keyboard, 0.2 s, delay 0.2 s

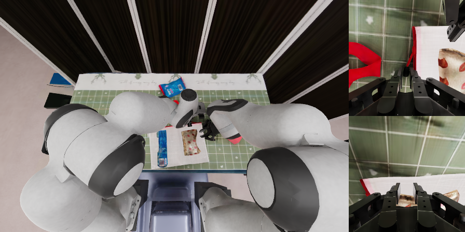R 177 825 210, -49 87 -7, 10 -2 -99, 24. L 93 827 295, 9 100 0, 9 -1 -100, 12. Camera 855, 0 93 37, 100 0 0

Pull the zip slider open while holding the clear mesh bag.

L> x12
